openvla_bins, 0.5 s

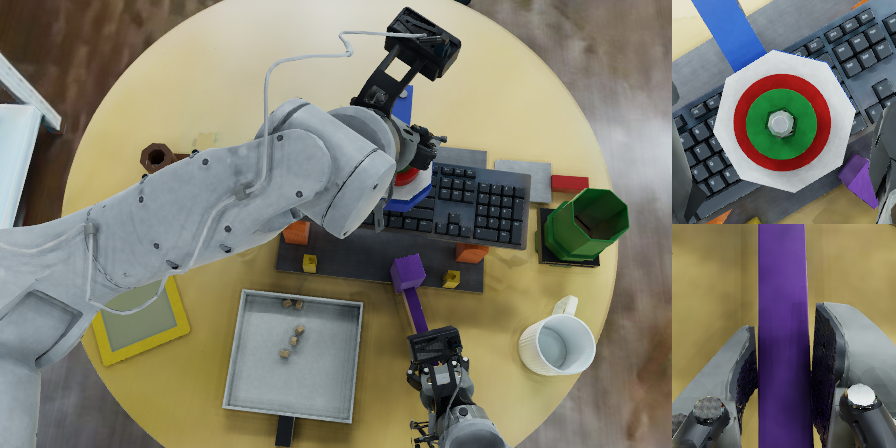R 143 187 860, -19 -58 79, 97 -22 7, 22. L 87 -119 644, 41 -30 86, 80 58 -17, 70. Camera 918, 0 -31 -95

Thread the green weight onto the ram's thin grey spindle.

126 122 131 128 128 128 0 127 127 128 128 128 128 150
